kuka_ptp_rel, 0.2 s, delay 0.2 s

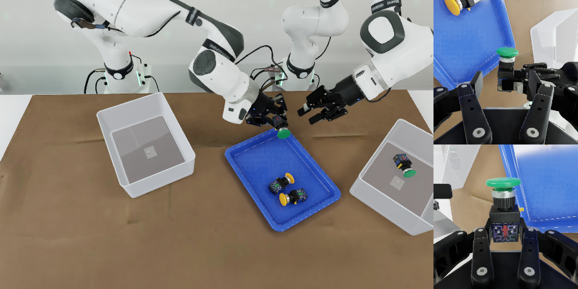R joints -3 34 58 -103 10 153 30, 452 205 163, -6 69 -72, 6 -72 -69, 39. L joints -10 -12 8 -129 -46 111 18, 490 270 222, 4 -68 -73, 5 -73 69, 61. Camera 1035 -26 874, -57 3 -82, 3 100 2

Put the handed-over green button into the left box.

R: PTP_REL {A1 0.25, A2 -0.36, A3 -0.38, A4 -0.02, A5 0.83, A6 -0.09, A7 -0.55}
R: GRIP(0.1)
L: PTP_REL {A1 0.08, A2 0.01, A3 -0.06, A4 -0.01, A5 0.02, A6 -0.06, A7 0.11}
L: GRIP(61.9)
